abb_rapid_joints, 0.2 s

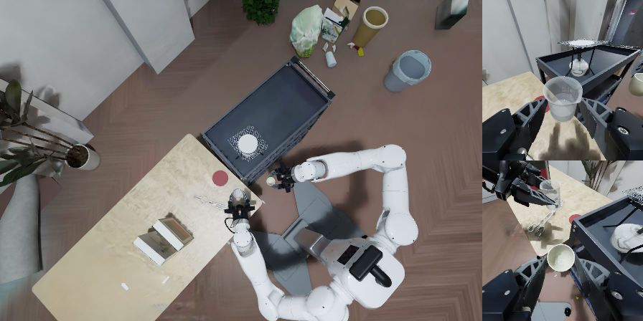R joints -7 -39 -8 -106 81 38 1, 471 -33 176, 36 53 -77, 83 -56 0, 40. L joints 73 -53 -71 -99 -29 37 -23, 548 131 172, 69 -55 -46, -63 -78 0, 46. Camera 493 166 1544, 12 -12 -99, -71 -71 0
T_ROB_R: MoveAbsJ [-6.8,-38.5,-7.7,-105.8,81.3,38.2,0.5], vmax, fine, tool0;
T_ROB_R: g_MoveTo 40.4;
T_ROB_L: MoveAbsJ [73.3,-53.2,-71.4,-98.6,-29.1,37.1,-23.1], vmax, fine, tool0;
T_ROB_L: g_MoveTo 45.7;

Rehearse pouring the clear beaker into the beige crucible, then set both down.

T_ROB_R: g_MoveTo 0.0;
T_ROB_L: MoveAbsJ [68.5,-55.4,-68.7,-89.6,-27.4,33.9,-24.9], vmax, fine, tool0;
T_ROB_L: g_MoveTo 0.0;
